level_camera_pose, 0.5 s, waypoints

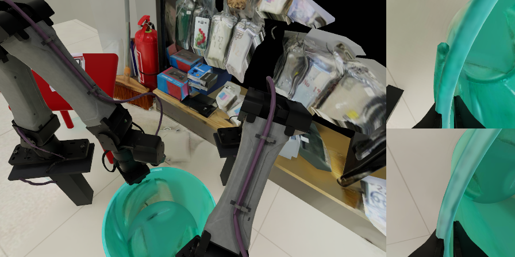R 59 578 66, -4 99 9, -64 -10 76, 6. L -121 577 290, 10 100 -1, 63 -7 -77, 7. Camera 859, 7 75 66, 100 -9 0
R515645266496599509436490576006 L470644322510600499563493423007

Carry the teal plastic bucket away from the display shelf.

R517645265494599510438489578046 L470643322513599499562491422048
